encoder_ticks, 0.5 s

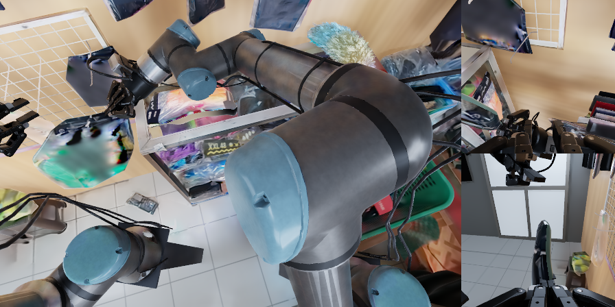R joints 127 -54 82 -117 -27 93, 334 405 211, -53 71 -46, 81 58 -5, 3. L joints 147 -92 112 43 -200 -39, 264 500 333, 88 -38 -30, 35 5 94, 29. Camera 37 1 757, 38 9 -92, 14 -99 -4
3493,1429,2982,716,1737,3101,3,3723,998,3326,2533,-229,1606,29

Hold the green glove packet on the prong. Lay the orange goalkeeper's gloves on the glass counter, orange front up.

3503,1494,2882,735,1709,3110,0,3722,998,3326,2533,-228,1604,29
